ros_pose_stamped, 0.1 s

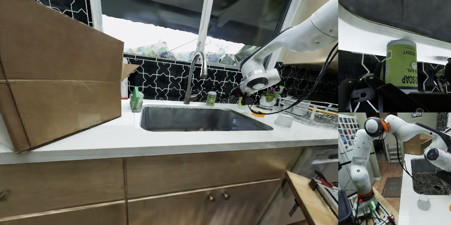R 492 566 318, 30 74 -60, -93 37 -1, 88. Camera -426 471 460, 81 49 -33, 54 -83 10
pose: {position: {x: 0.4919, y: 0.5663, z: 0.3184}, orientation: {x: -0.505, y: 0.739, z: 0.247, w: 0.370}}
gripper: {position: 0.0880}

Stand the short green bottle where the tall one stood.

pose: {position: {x: 0.5039, y: 0.5722, z: 0.3180}, orientation: {x: -0.489, y: 0.746, z: 0.249, w: 0.378}}
gripper: {position: 0.0879}
